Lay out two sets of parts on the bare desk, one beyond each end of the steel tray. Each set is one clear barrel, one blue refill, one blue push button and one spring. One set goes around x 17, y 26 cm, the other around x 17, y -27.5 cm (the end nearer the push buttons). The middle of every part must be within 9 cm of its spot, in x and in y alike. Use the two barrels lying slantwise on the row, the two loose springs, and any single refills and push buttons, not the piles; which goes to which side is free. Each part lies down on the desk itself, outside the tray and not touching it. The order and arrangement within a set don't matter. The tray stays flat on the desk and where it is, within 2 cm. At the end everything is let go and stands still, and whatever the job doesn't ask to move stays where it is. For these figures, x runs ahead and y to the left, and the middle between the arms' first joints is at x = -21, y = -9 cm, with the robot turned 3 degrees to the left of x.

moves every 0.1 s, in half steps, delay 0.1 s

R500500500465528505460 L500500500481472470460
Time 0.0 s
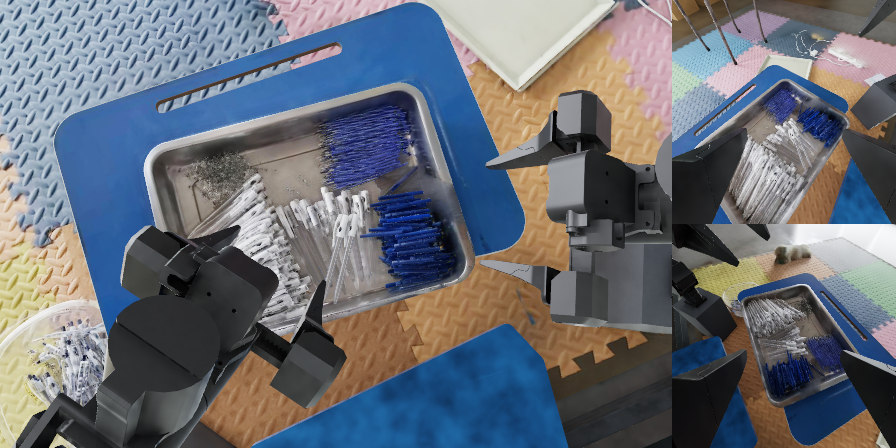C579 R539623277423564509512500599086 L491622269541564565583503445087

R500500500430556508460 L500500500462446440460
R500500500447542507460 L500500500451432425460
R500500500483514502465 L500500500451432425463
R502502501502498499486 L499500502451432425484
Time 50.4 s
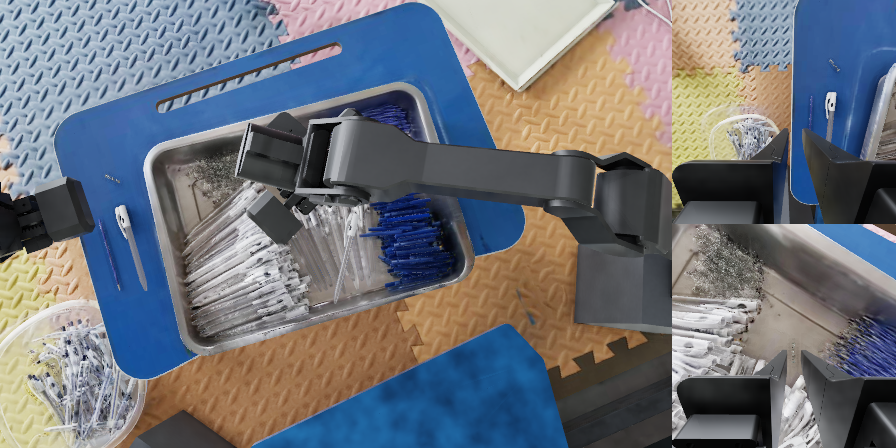C579 R493683303474593524570501571013 L415662282495599513595501532013

R498510501
R499510504
R499510504
R499508502
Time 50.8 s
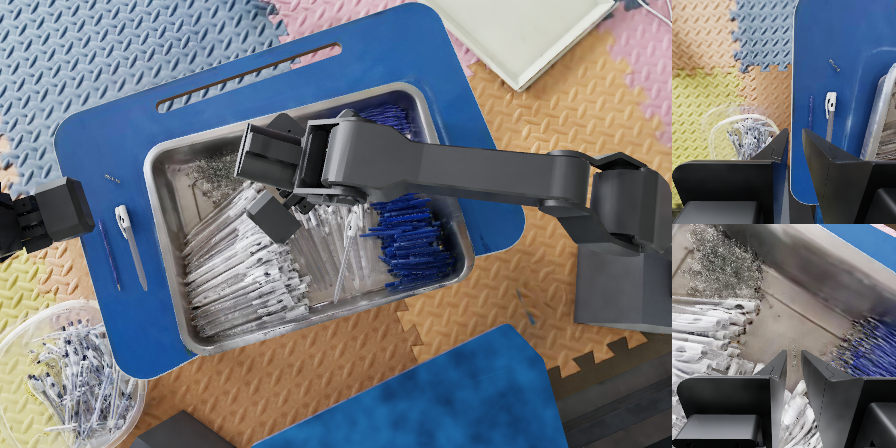C579 R493685303474593524570501571013 L415662282495599513595501532013

R500508500
R500506500
R500510500
R500508500
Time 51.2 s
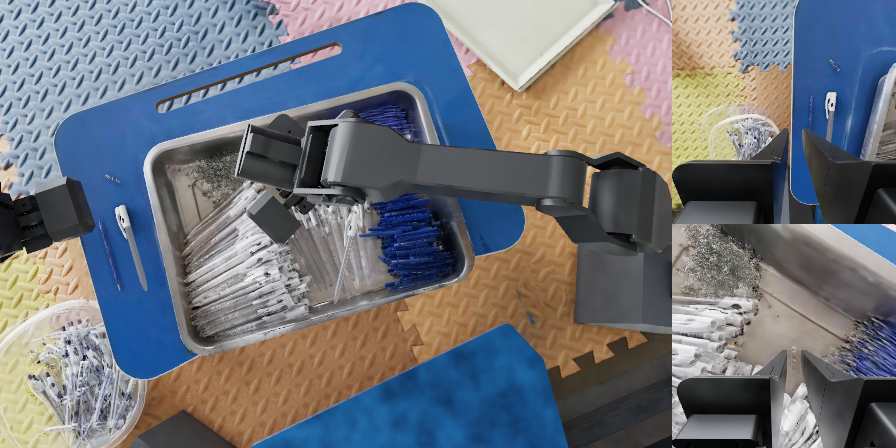C579 R493686304474593524570501571013 L415662282495599513595501532013

R500508500
R500506500
R502508501
R501510498
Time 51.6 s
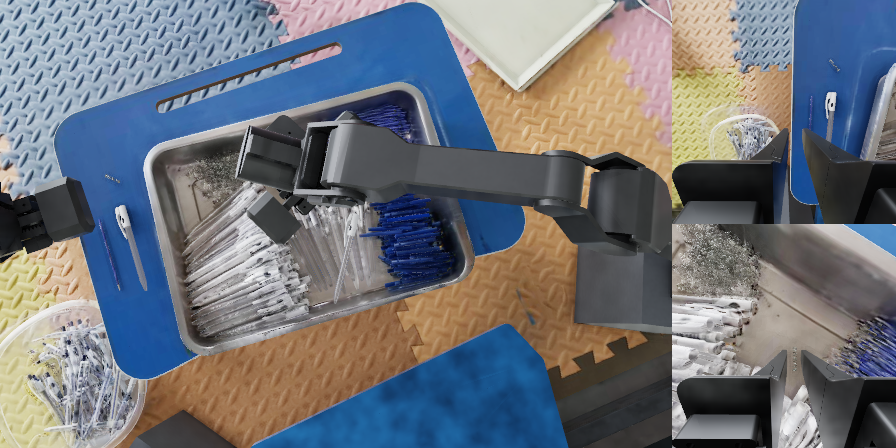C579 R493687304474593524570501571013 L415662282495599513595501532013

R500508500
R499506502
R502508501
R500500500
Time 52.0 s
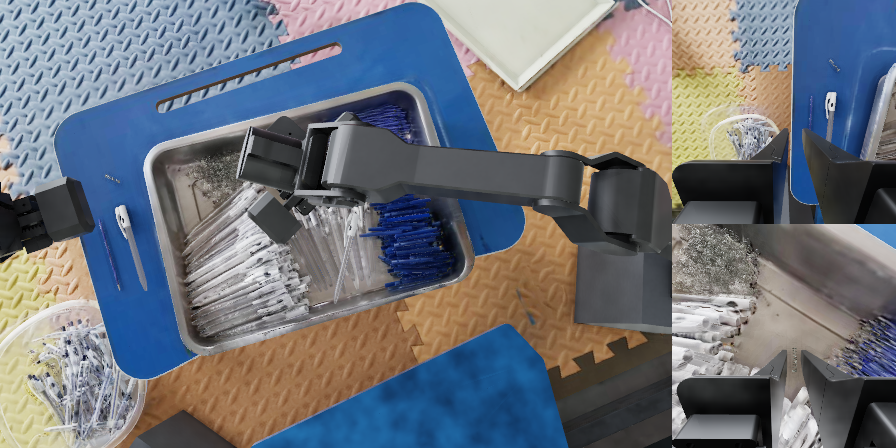C579 R493688304474593524570501571013 L415662282495599513595501532013

R500500500
hold
hold
hold
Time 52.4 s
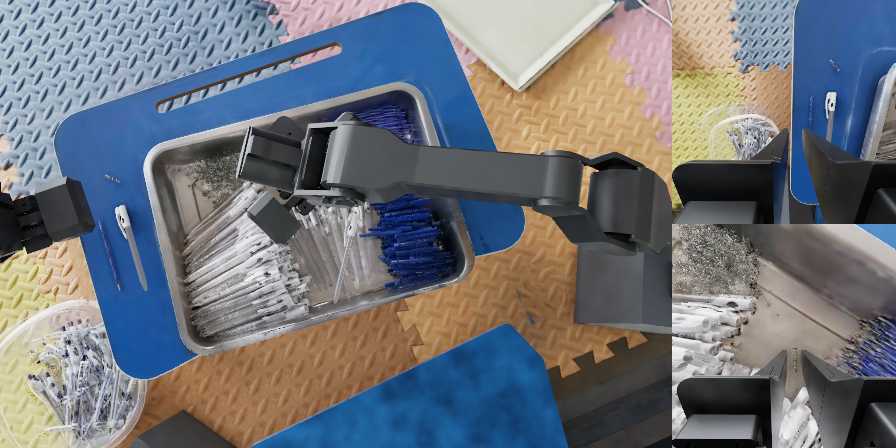C579 R493688304474593524570501571013 L415662282495599513595501532013

R500502500500500500487
R500502500500500500487
hold
R502498501
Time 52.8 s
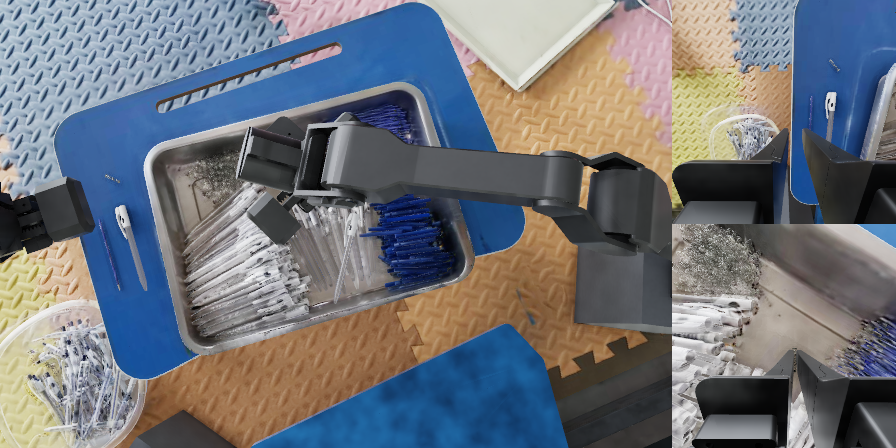C579 R492688303474593524570501572002 L414662282495599513595501532013

R502482501502500501500
R502462501501502502498
R515432514502514507498
R526414526501524511498
R522444520500518506498
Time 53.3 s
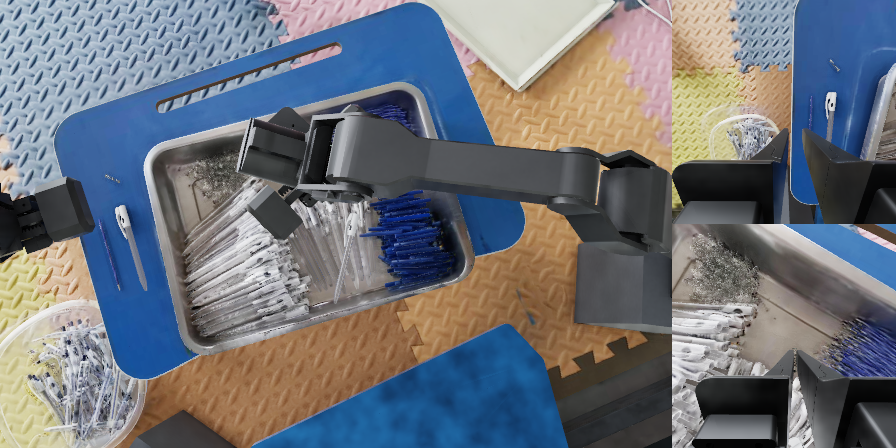C579 R495677306473592528575502566002 L414662282495599513595501532013

R506480508499506502498
hold
hold
R500496500
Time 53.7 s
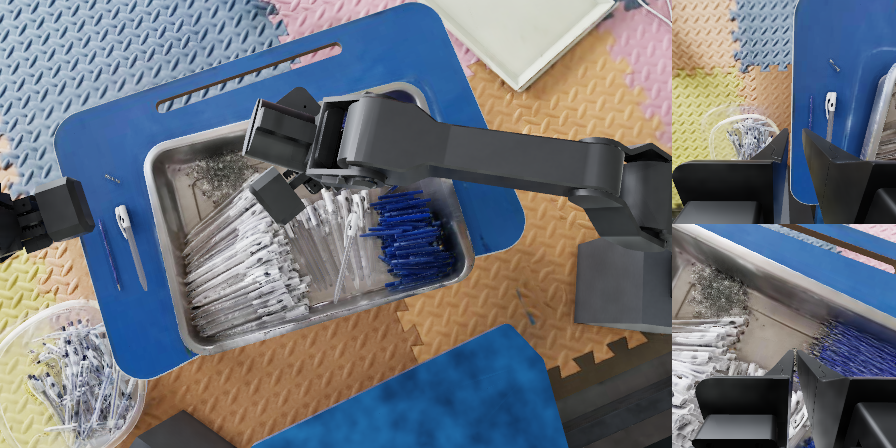C579 R496675307474592528577503564002 L414662282495599513595501532013

R500496500
R500498500
R498496499
hold
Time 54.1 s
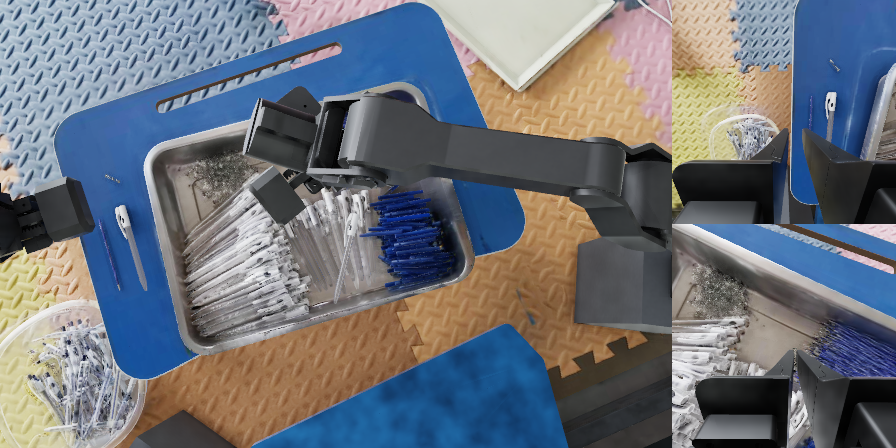C579 R496674307473592528577503563002 L414662282495599513595501532013

hold
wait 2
R514500524500508500498
R553496580499526498498
R606492641497548497498
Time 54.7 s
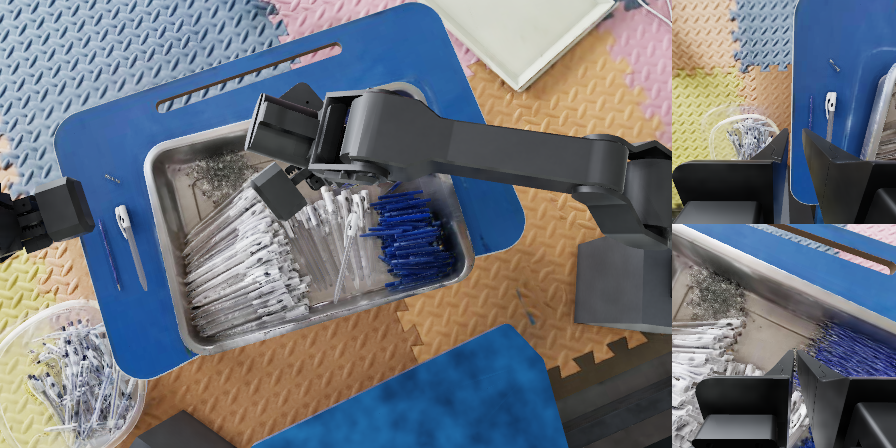C579 R498675310475592529579503561002 L414662282495599513595501532013

R651492672497564495498
R673492661497566495498
R658494624497558497498
R607496573499538498498
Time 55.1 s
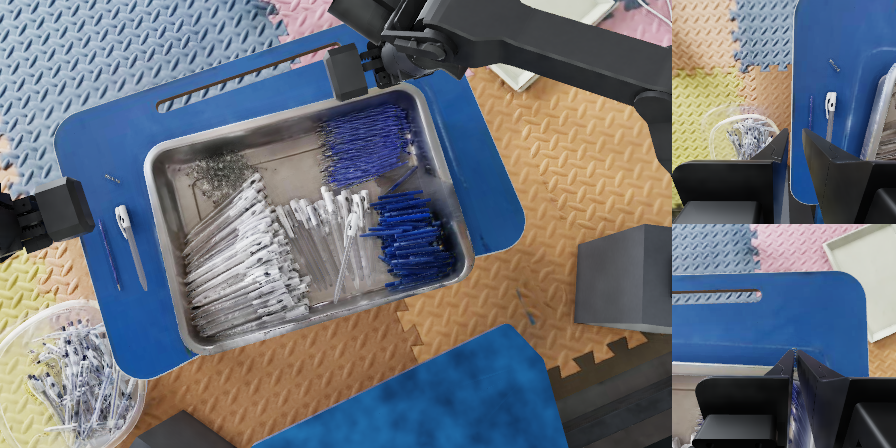C579 R528673342491593534597500524002 L414662282495599513595501532013

R545498526500516500498
R505498503
hold
hold
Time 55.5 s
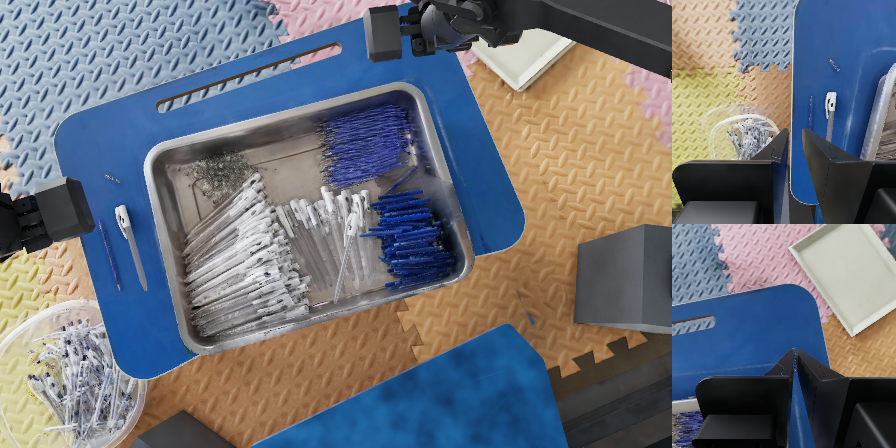C579 R537672348495593535599501512002 L414662282495599513595501532013

hold
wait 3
R498522499
R495566503
R498604501
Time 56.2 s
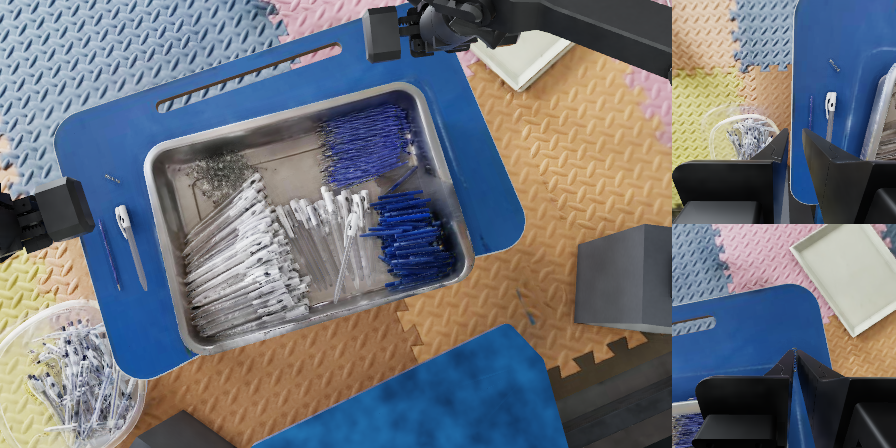C579 R536675348495593535599501512002 L414662282495599513595501532013

R501590498
R503546497
R501506498
hold
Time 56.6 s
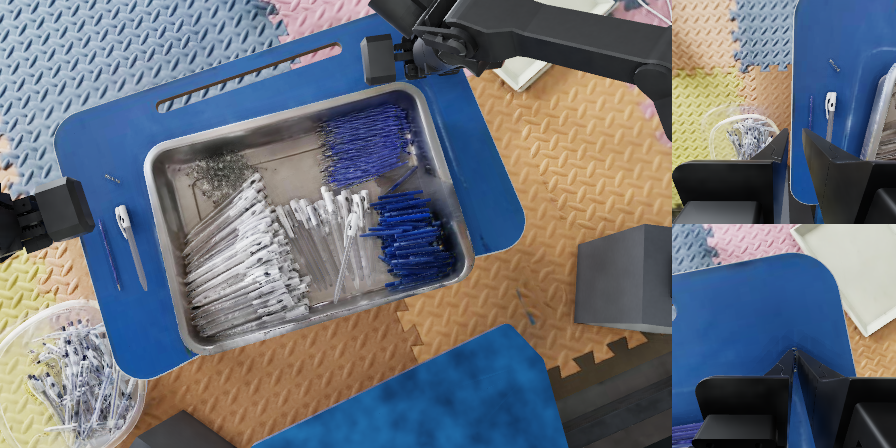C579 R537689348495593535599500512002 L414662282495599513595501532013

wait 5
R499498502500500500516
R500500500500500500516
R500500500500500500514
R501500498
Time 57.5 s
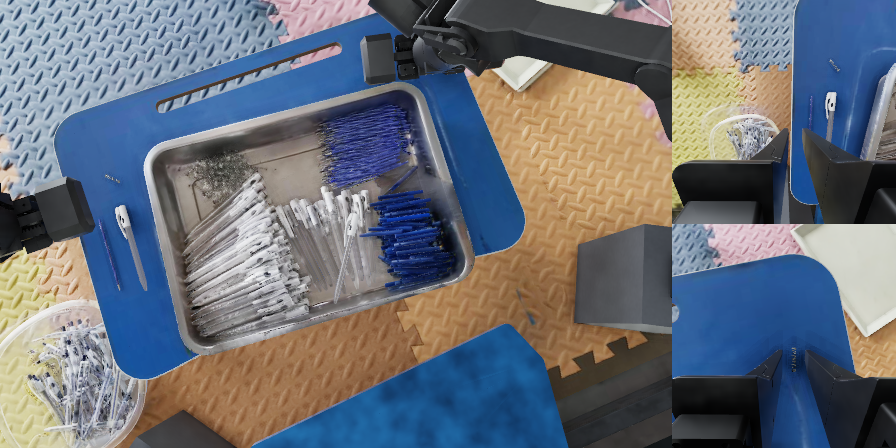C579 R537688348495593535599500512018 L414662282495599513595501532013

R500480500
R500462500
R495430480489510503500
R485406461478522507500
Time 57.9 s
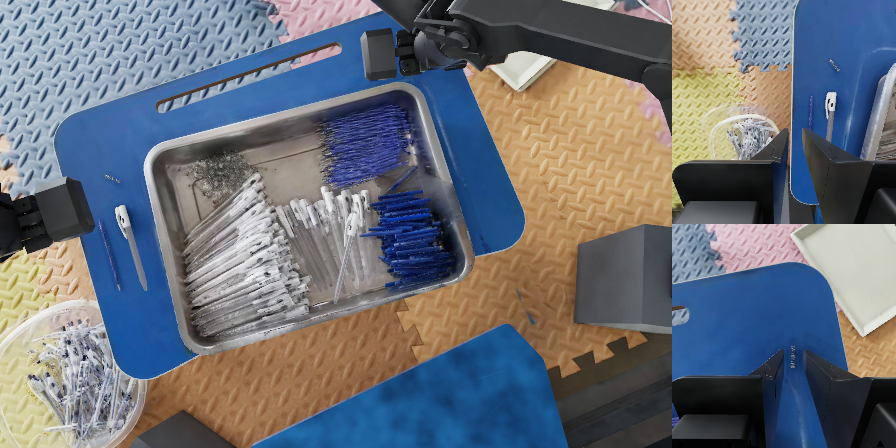C579 R536683348495594535599501511018 L414662282495599513595501532013

R490436468482516504500
R497480489494506500500
R501504502
hold
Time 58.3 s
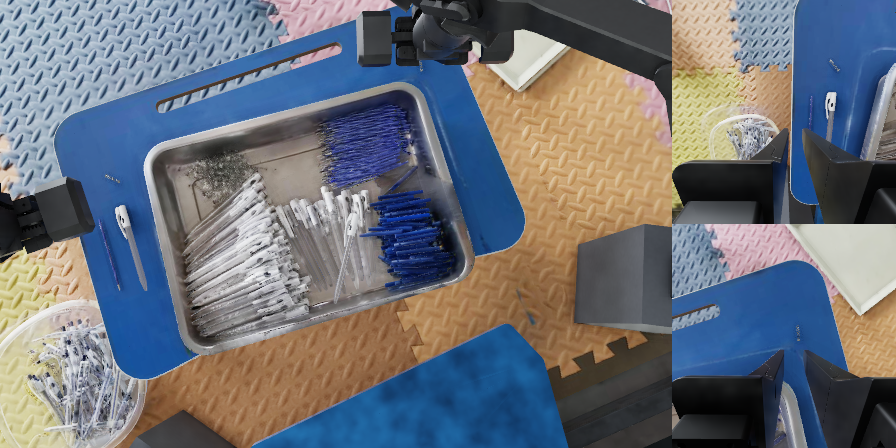C579 R535673343497596526600503502018 L414662282495599513595501532013

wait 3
R494502492
R475502469497504503500
R452504438492506508500
R433508408487510511500
R423508383483512510500
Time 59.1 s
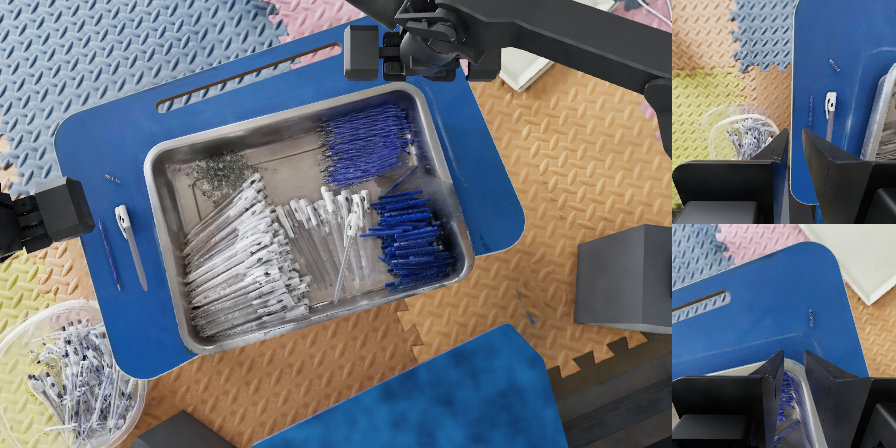C579 R528673335494597524600506499018 L414662282495599513595501532013

R423508360481514508500
R428508347480516507500
R438508341480518505500
R452508345481518501500
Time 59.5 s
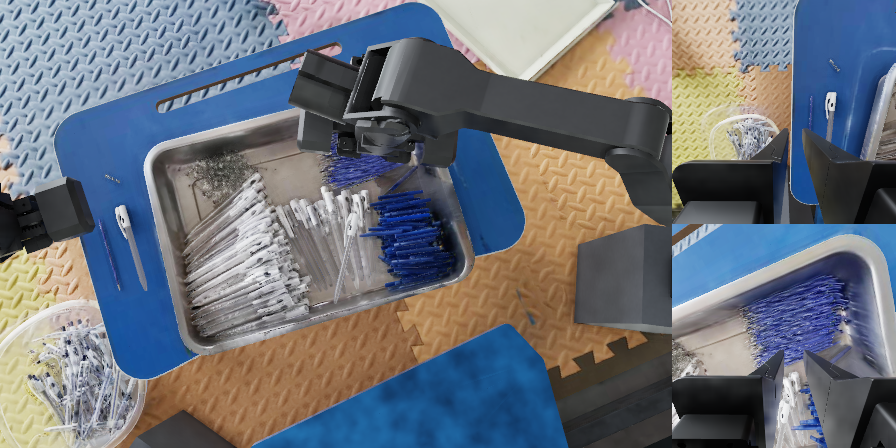C579 R512675303491599511598510485018 L414662282495599513595501532013

R466508355484516500500
R477506374486512498500
R487506406488510497500
R495502441492506498500
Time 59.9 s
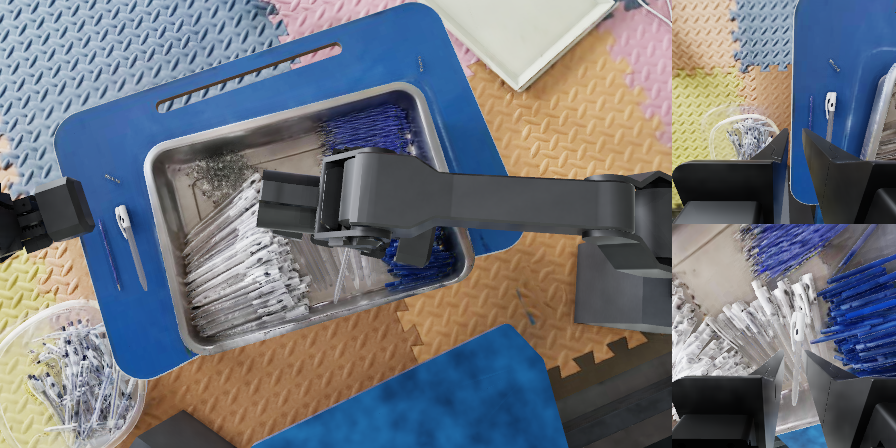C579 R508677277493600502597507475018 L414662282495599513595501532013

R498500477
R499502496
hold
hold
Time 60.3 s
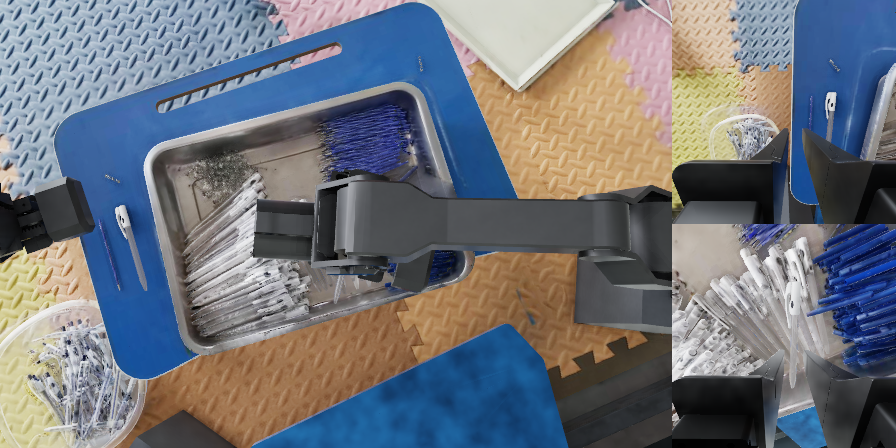C579 R507677275494600501596507474018 L414662282495599513595501532013

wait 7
R500504500
R500508500501502498500
R502510501
R502510501501500496500
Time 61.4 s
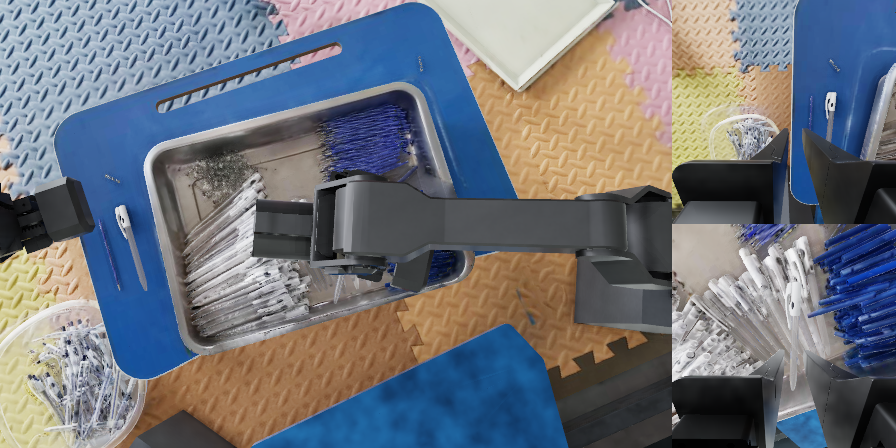C579 R507678275494600501596506474018 L414662282495599513595501532013

R501510502
R499508502501500498500
R499510502
R501508502499502498500
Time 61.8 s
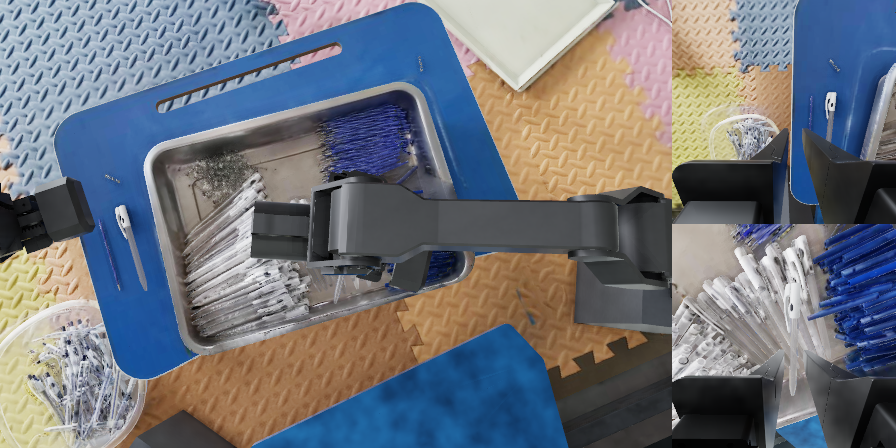C579 R507680275496600502596504473018 L414662282495599513595501532013

R500510500
R500510500
R501510498
R500510500
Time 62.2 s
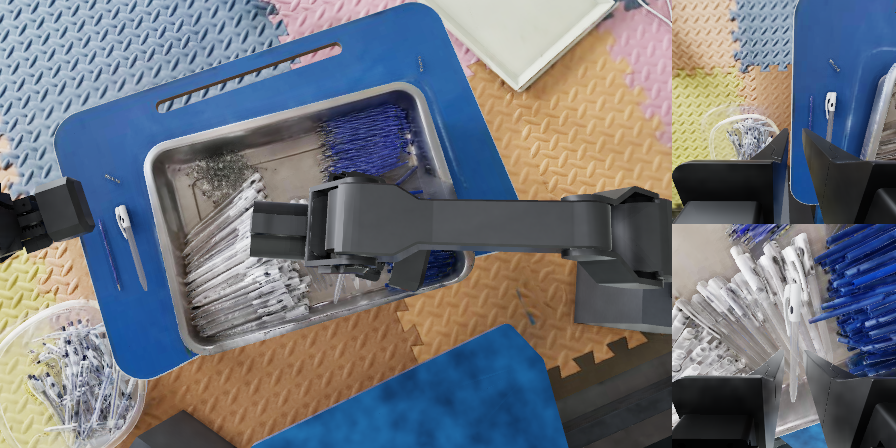C579 R507681275497600501596503473018 L414662282495599513595501532013

R500506500
R500508500
R502508501
R500506500
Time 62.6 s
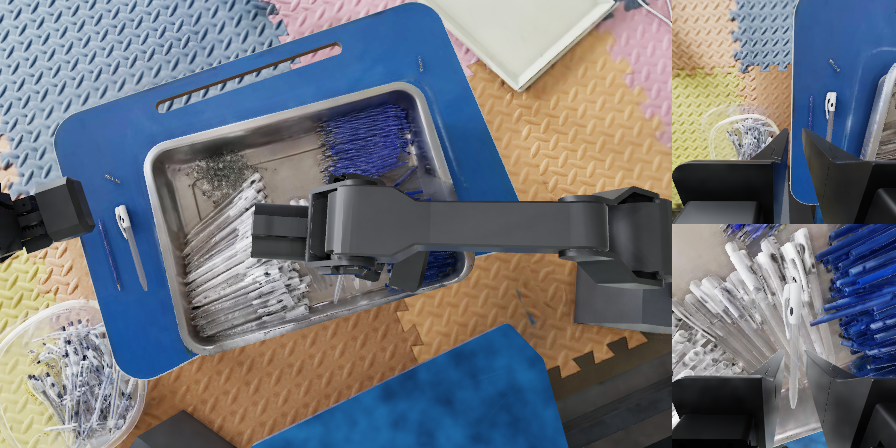C579 R508683275497600501596503473018 L414662282495599513595501532013

hold
hold
hold
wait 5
R500500500501500498482
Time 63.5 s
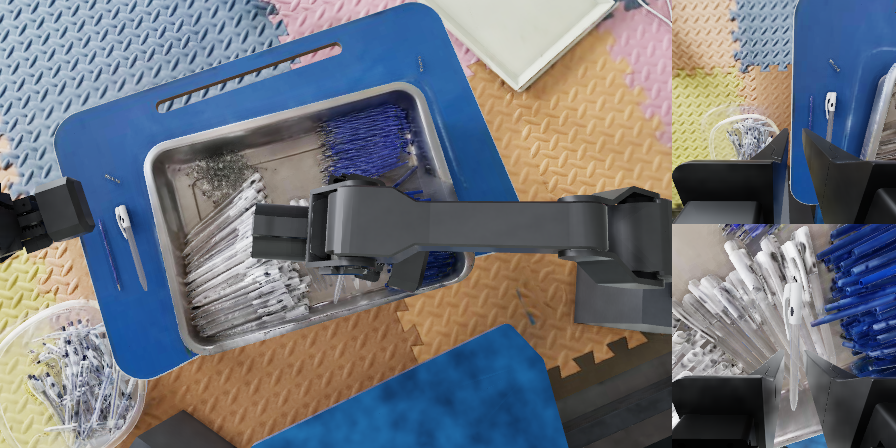C579 R507684275497600501596503473018 L414662282495599513595501532013

R502502501501500498482
R499500502500500500493
R500500500500500500494
R500480500499500502494
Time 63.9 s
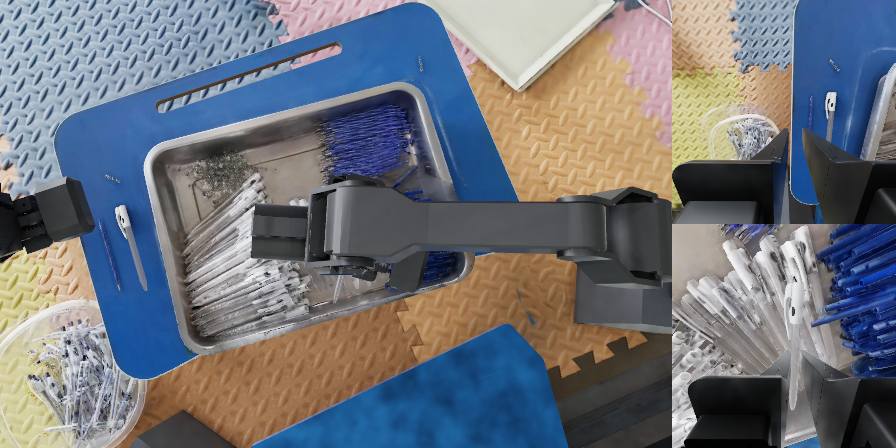C579 R507684275497600501596503473006 L414662282495599513595501532013

R502460501
R515434512501484504494
R528420526503468505494
R522448518501474502494
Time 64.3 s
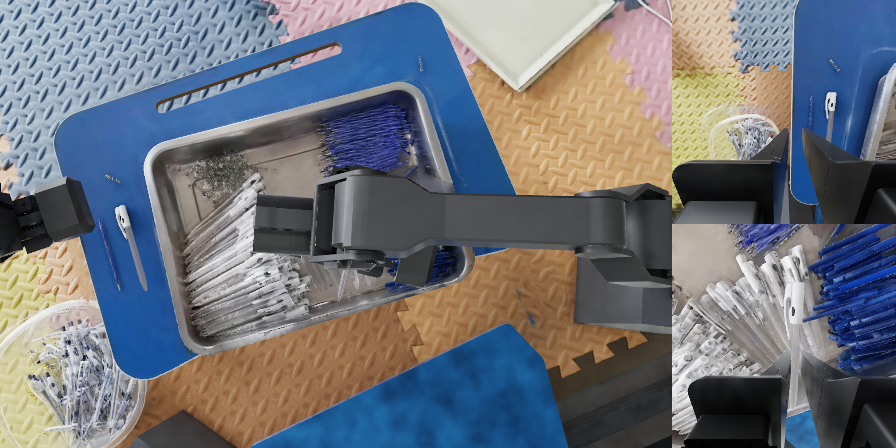C579 R509675277495600501598505479006 L414662282495599513595501532013

R507484506500492500494
hold
hold
hold
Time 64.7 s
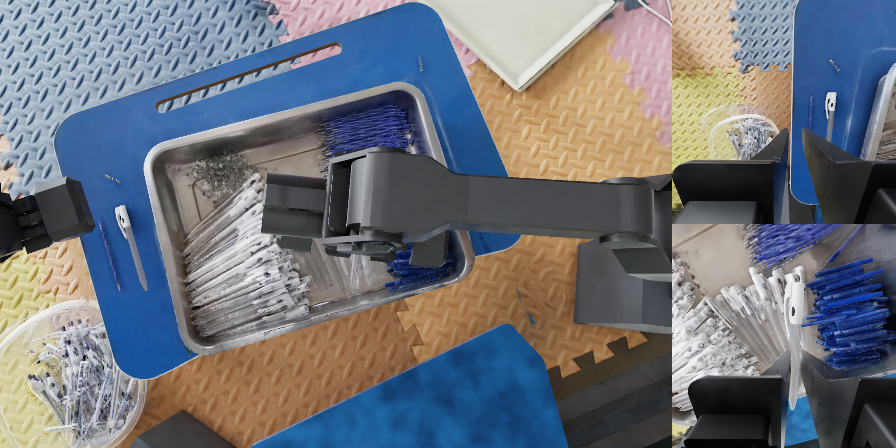C579 R511670278495600501599506486006 L414662282495599513595501532013

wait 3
R503500505502498501494
R512500524502494501494
R523502545501492498494
R536504569503486497494
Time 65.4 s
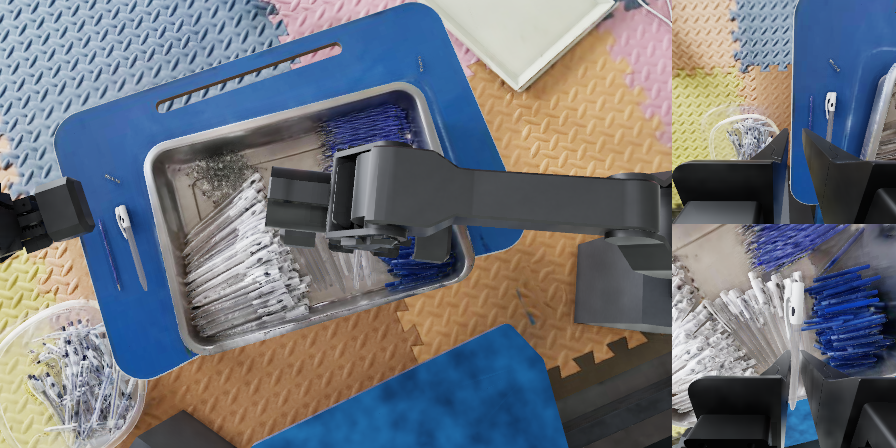C579 R512670281495600501599506488006 L414662282495599513595501532013

R549506581503482497494
R562506588501480496494
R575508592502480494494
R584510588502478494494
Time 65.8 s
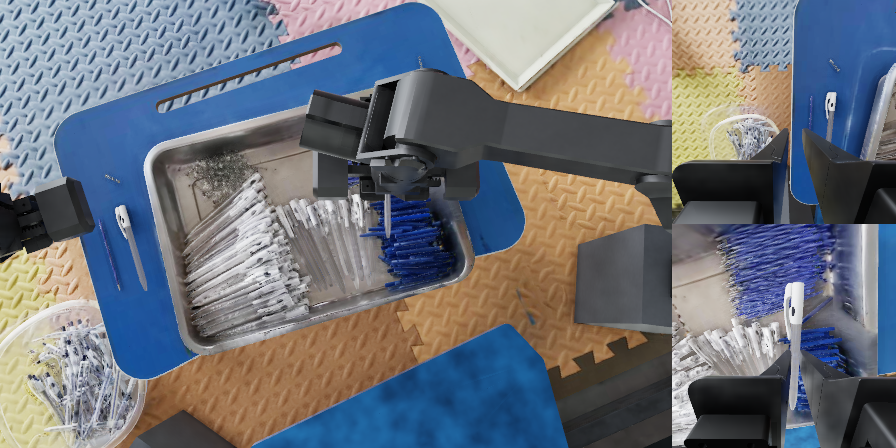C579 R523671298497600501600503500006 L414662282495599513595501532013

R589514579501476496494
R591514571501476496494
R590514559501478496494
R585516547499480496494
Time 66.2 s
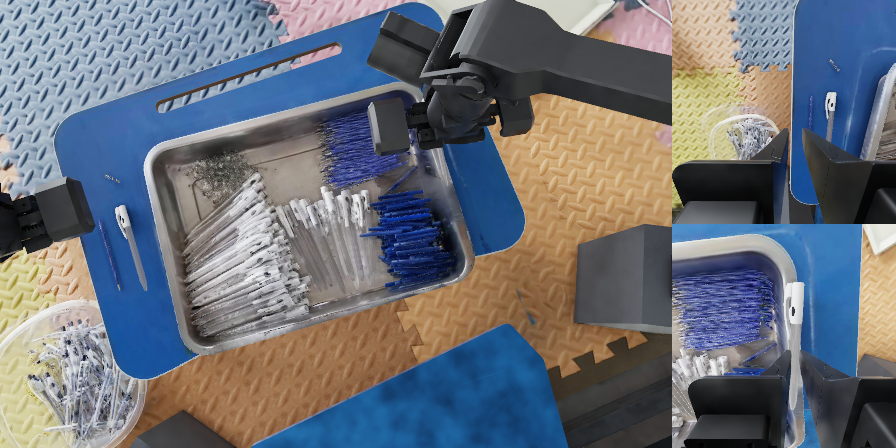C579 R540673313499600501599501516006 L414662282495599513595501532013

R571514535499484498494
R554510524499488498494
R530506512501492498494
R514502504
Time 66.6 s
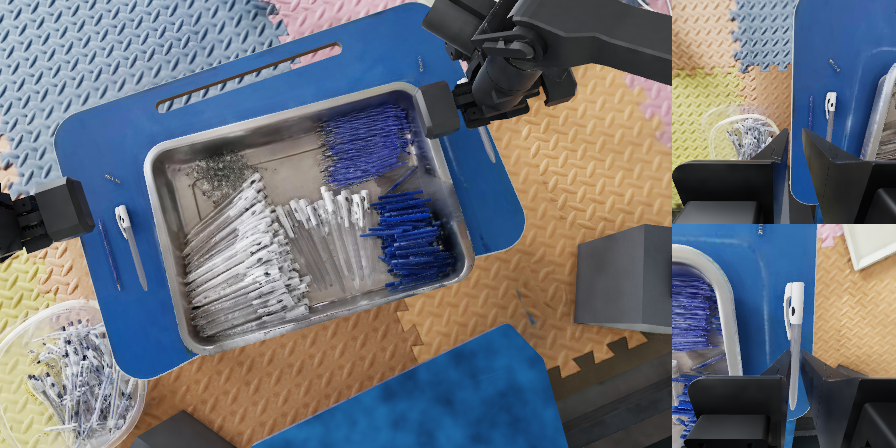C579 R554675320500600500596500527006 L414662282495599513595501532013

hold
hold
hold
hold
